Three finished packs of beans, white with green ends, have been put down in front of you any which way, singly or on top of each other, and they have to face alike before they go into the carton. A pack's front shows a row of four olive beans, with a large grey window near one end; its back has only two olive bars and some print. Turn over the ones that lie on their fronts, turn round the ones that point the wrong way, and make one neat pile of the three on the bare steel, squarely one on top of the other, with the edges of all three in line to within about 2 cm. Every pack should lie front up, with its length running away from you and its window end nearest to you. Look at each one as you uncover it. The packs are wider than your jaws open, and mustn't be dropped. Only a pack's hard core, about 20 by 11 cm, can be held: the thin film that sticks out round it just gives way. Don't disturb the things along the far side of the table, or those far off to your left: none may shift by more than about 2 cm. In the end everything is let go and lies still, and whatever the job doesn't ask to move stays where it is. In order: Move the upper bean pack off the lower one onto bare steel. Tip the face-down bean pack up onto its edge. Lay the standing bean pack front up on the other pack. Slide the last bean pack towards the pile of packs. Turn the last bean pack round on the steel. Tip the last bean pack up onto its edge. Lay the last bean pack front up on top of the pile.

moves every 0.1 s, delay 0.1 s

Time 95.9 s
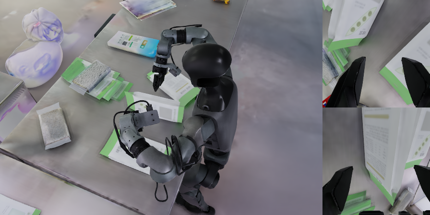C554 R499707422489586451481449416081e540661456 L480697372508585552523549416046e503663313

R499498496502501499500 L495503484503493494500
R499498495502500499500 L495502484503493494500
R499498496502500499500 L495502485503492494500
R499499496 L496503486502493494500
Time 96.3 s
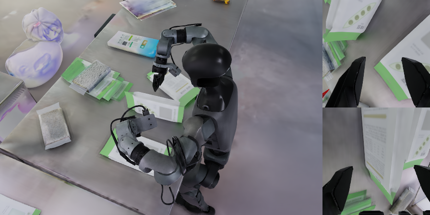C554 R498705422489588453480452415081e540659456 L478697366507583555532550420046e506662312

R499500494502500499500 L496503486502493494500
R499501494 L496503485503493494500
R499502493502500499500 L495503483503492494500
R499502493502500499500 L495503484503492494500
